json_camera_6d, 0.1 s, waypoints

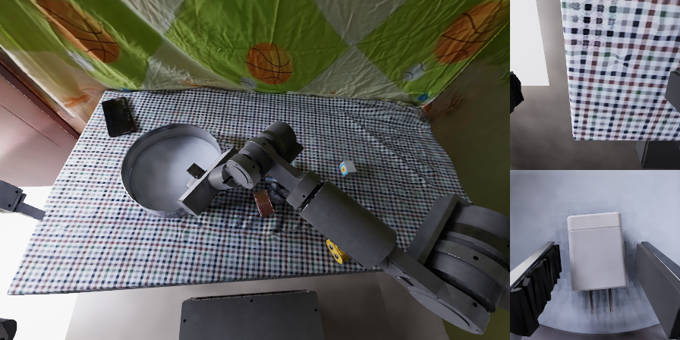R -158 41 583, -47 13 87, 58 -71 41, 47. L -526 98 443, -8 48 87, 99 -2 11, 96. Camera 580, 7 -46 -88
{"right": {"position": [-0.158, 0.041, 0.583], "rotation": [-0.670, -0.697, -0.256, 0.575, -0.705, 0.414], "gripper": 0.047}, "left": {"position": [-0.526, 0.098, 0.443], "rotation": [-0.070, -0.877, 0.475, 0.994, -0.021, 0.107], "gripper": 0.096}}

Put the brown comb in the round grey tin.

{"right": {"position": [-0.157, 0.033, 0.567], "rotation": [-0.671, -0.696, -0.256, 0.575, -0.706, 0.414], "gripper": 0.046}, "left": {"position": [-0.526, 0.098, 0.443], "rotation": [-0.070, -0.877, 0.475, 0.994, -0.021, 0.107], "gripper": 0.096}}
